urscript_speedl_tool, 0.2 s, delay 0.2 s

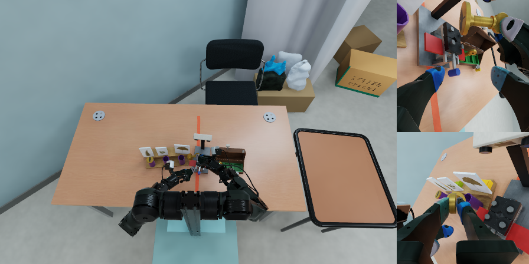R -13 1122 498, -71 29 64, 63 66 41, 8. L -64 1168 436, 69 36 63, 59 -78 -20, 63. Camera 1311, -1 87 50, 100 1 0

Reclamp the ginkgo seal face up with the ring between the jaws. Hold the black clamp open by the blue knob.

speedl(in_tool([0.001, -0.012, -0.002, 0.10, 0.29, 0.34]), a=5) # right
rq_move(255) # right
speedl(in_tool([0.071, 0.014, -0.023, -0.05, -0.13, -0.64]), a=5) # left
rq_move(78) # left
